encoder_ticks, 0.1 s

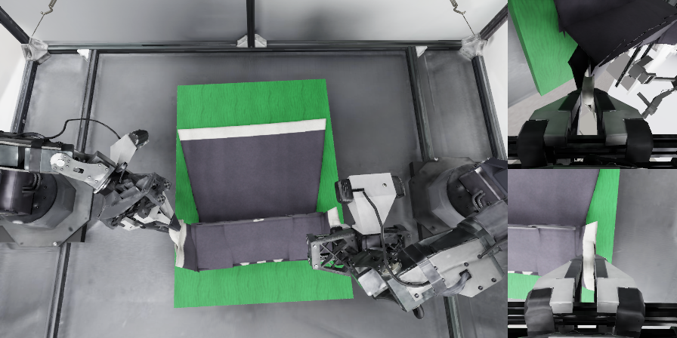R joints 31 -2 17 -23 85 119, -86 -158 195, 39 7 -92, 10 -99 -3, 11. L joints 3 -27 53 -56 32 -48, -76 142 181, -42 -65 -64, 18 -75 64, 12. Camera -156 -7 799, 29 0 -96, 0 -100 0
2399,2022,2238,1790,3012,3402,11,2078,1743,2653,1411,2414,1506,12

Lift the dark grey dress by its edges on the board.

2429,2054,2243,1763,3021,3438,0,2039,1762,2654,1485,2376,1455,0
